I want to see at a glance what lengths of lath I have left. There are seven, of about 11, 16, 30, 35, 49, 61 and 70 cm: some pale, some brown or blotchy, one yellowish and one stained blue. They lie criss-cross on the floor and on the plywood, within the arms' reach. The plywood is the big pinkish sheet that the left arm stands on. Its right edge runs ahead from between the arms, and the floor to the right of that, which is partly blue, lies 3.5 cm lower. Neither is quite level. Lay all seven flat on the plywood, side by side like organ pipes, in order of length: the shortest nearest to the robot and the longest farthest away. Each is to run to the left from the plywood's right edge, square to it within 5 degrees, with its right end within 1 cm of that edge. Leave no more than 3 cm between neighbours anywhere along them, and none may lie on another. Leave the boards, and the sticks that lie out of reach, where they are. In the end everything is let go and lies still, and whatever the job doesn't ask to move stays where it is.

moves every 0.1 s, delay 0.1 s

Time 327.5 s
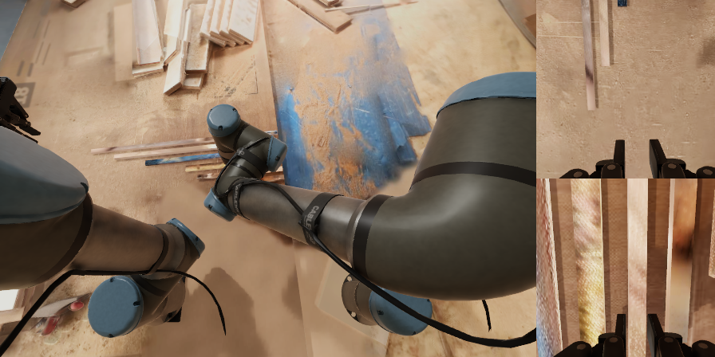C569 R470688325502600500510500401021 L337635328501600500510500401023

hold
R500497500
R500493500
R502473500
R504456501
R513434504
R522425507
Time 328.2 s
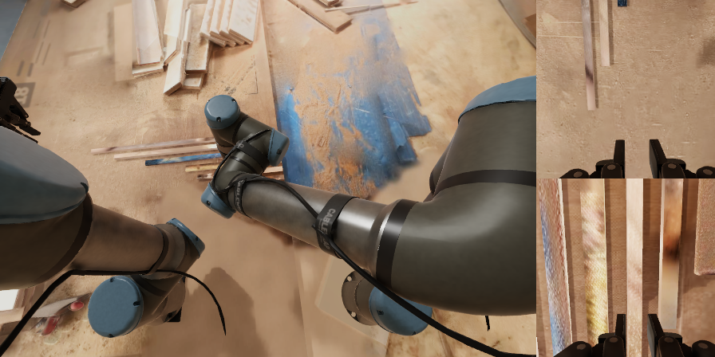C569 R472675325502600500510500401021 L337635328501600500510500401023

R534416511500500501540
R541416512500500501540
R546419513500500501540
R546423513500500501540
R547441513500500501540
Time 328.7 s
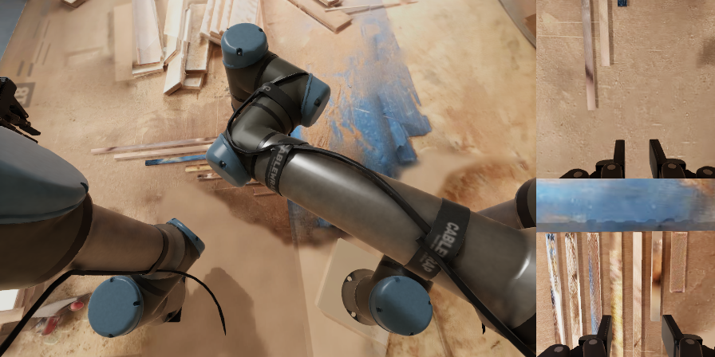C569 R491639331501600500510500401057 L337635328501600500510500401023

R547457513500500501530
R542479511500500501518
R536489510500500501506
R524498506
R515499504
